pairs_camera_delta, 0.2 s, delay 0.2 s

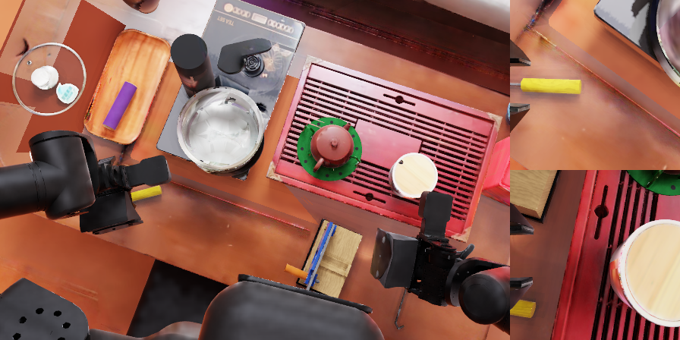R 283 148 1171, -9 -11 99, 98 14 11, 42. L -264 50 1199, 10 13 99, 24 96 -15, 39. Camera 1252, 0 -16 -99

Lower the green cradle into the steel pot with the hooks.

R: position x=+41 y=+65 z=+3 rotation rx=-10.0 ry=+7.1 rz=+9.8 grip=+1 | L: position x=+0 y=+0 z=+0 rotation rx=+0.0 ry=+0.1 rz=+0.0 grip=+1
